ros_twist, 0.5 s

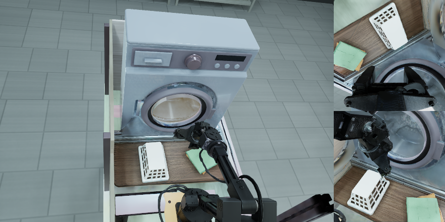R 201 12 211, 40 15 -91, 39 86 31, 49. Camera -201 250 915, 58 -22 -79, -13 -98 18

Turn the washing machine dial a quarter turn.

twist: {linear: {x: 0.023, y: -0.006, z: 0.082}, angular: {x: -0.41, y: -0.46, z: 0.35}}
gripper: {position: 0.050}
